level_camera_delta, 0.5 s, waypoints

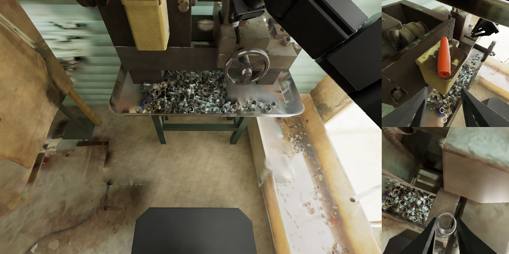R 130 259 509, -18 82 54, 94 -1 34, 27. L -204 147 450, 72 50 47, 57 -5 -82, 46. Base. Camera 586, 1 86 50, 100 -1 0

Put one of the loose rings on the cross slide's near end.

R491519501498500500488 L500501500500500500501 B500500499
